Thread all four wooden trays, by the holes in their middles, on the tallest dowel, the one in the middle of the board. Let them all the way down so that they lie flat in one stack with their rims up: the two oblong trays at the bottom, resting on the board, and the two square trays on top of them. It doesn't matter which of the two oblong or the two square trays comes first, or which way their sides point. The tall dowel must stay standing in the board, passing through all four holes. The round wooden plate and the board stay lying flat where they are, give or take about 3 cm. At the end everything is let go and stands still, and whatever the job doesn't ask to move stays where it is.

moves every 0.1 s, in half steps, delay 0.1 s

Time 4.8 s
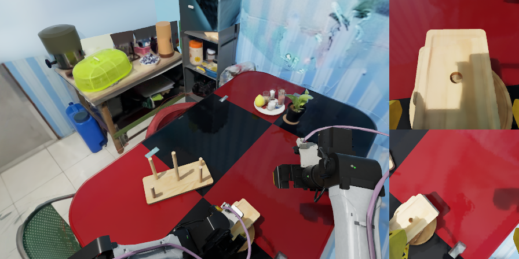C546 R567640329501589546600501496094 L523689317562560550564498423094

hold
hold
hold
hold
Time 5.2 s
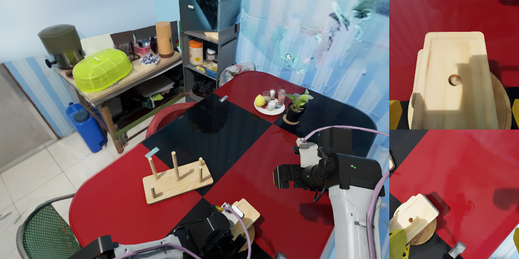C546 R567640329501589546600501496094 L523689317563559550563498423094

hold
L498504499496500507500
L497508496493500510500
L497512496492500512500
L499510497495500511500
L500508500496500507500
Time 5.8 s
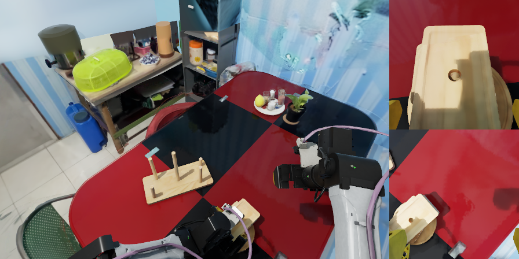C546 R567640329501589546600501496094 L522690316561562549563499423094

L500506500497500505500
L501506503497500505500
L501506503497500505500
L502504501
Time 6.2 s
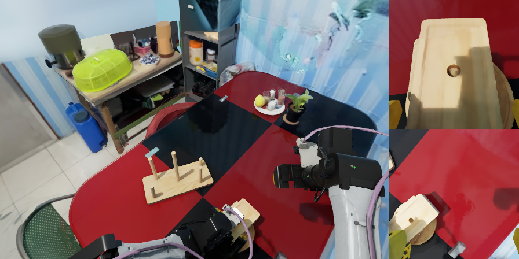C546 R567640329501589546600501496094 L522692316560564548563499423094

hold
L501494503
L503494504
L504494502
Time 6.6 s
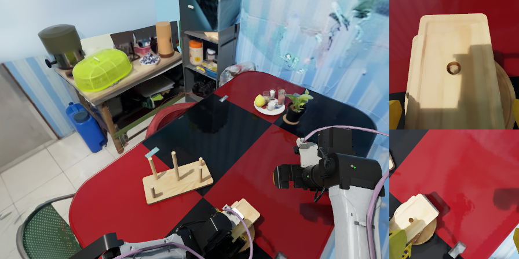C546 R567640329501589546600501496094 L522693316559565548563499422094

L503494504
hold
hold
hold
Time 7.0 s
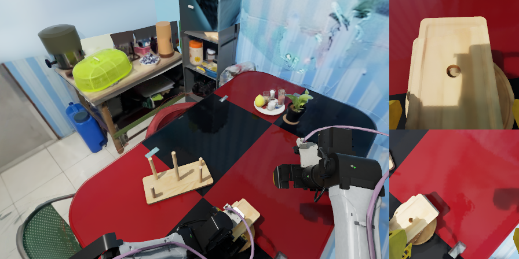C546 R567640329501589546600501496094 L523692316559566547563500422094

hold
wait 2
L498500504
L494502508
L495502506
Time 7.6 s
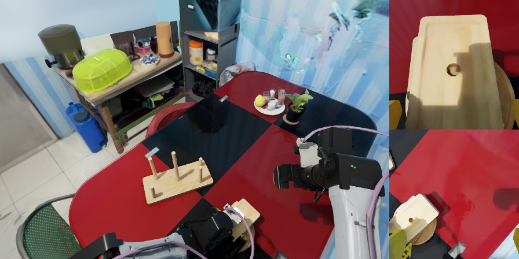C546 R567640329501589546600501496094 L522693316558566547563500422094

L496502505
L496502503
L496502503
L496500503
hold
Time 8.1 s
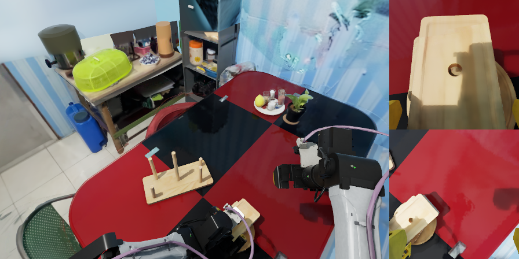C546 R567640329501589546600501496094 L522693317558566547563500422094

hold
hold
hold
L502502496
L504500495
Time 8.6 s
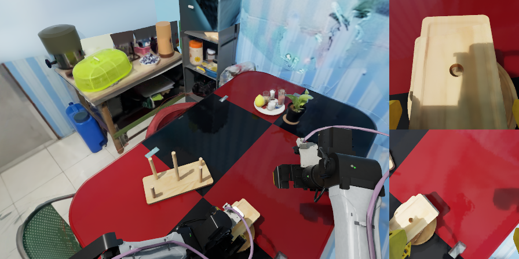C546 R567640329501589546600501496094 L522693317558566547563500422094

L504500495
L504500495
L504500497
hold
hold
L502500496
L504500497498498499500
L504502497
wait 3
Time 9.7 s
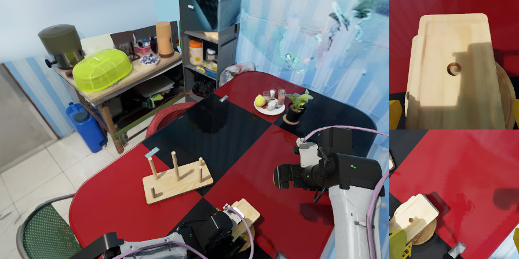C546 R567640329501589546600501496094 L522693316558566547563499422094

hold
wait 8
L502490501
L502486501501500498500
L502486501
